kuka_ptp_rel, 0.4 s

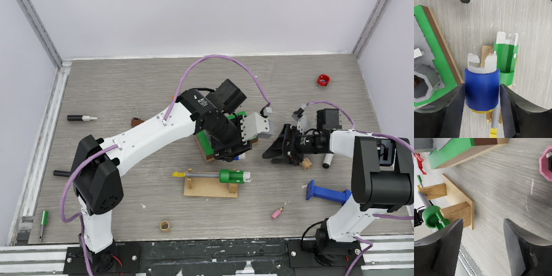R joints -4 95 41 -13 -53 15, 281 -184 53, 29 78 -55, 2 -59 -81, 49. L joints -52 108 100 -55 18 35, 245 -55 163, 1 -52 -85, -100 0 -2, 40. Camera -182 16 959, 51 -1 -86, -3 -100 -1

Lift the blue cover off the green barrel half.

R: PTP_REL {A1 2.12, A2 0.98, A3 11.64, A4 -15.34, A5 13.47, A6 -8.58}
R: GRIP(49.2)
L: PTP_REL {A1 7.05, A2 -2.71, A3 -7.49, A4 4.01, A5 0.78, A6 1.08}
L: GRIP(29.6)
